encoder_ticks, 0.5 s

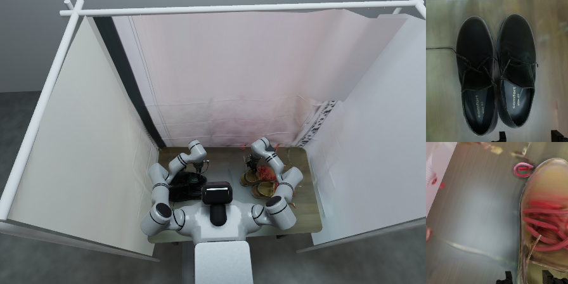R joints 42 95 -104 -74 -131 -96 278, 356 -236 97, 2 1 -100, -94 -34 -2, 45. L joints -63 -109 104 86 131 115 -329, 316 80 176, 3 -1 -100, 99 -11 3, 65. Camera -189 38 1452, 48 -3 -87, -6 -100 1
2531,3132,867,1206,559,961,5214,45,1330,808,3233,3029,3542,3352,-1696,65

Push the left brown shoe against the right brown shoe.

2516,3171,840,1277,527,1038,5184,46,1309,832,3278,3030,3475,3331,-1759,66
